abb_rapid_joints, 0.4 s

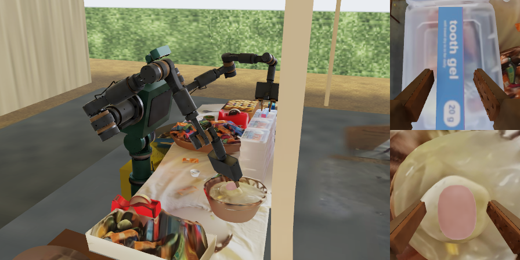R joints 42 85 89 89 48 29 -107, 518 -250 135, 21 37 -90, 86 -51 -1, 57. L joints -40 46 24 -70 -138 83 69, 540 399 275, 0 -50 -87, -100 1 0, 36. Camera 865 -1682 906, -32 88 -34, 94 34 0
T_ROB_R: MoveAbsJ [41.6,84.8,88.6,88.7,48.1,29.4,-107.1], vmax, fine, tool0;
T_ROB_R: g_MoveTo 56.7;
T_ROB_L: MoveAbsJ [-39.9,46.3,24.0,-69.7,-137.5,82.7,68.7], vmax, fine, tool0;
T_ROB_L: g_MoveTo 36.4;

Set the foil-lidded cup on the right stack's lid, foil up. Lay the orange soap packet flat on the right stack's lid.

T_ROB_R: MoveAbsJ [48.2,89.5,90.7,94.5,44.0,32.9,-107.6], vmax, fine, tool0;
T_ROB_R: g_MoveTo 71.8;
T_ROB_L: MoveAbsJ [-45.9,40.7,21.3,-90.8,-134.4,81.0,62.6], vmax, fine, tool0;
T_ROB_L: g_MoveTo 71.3;
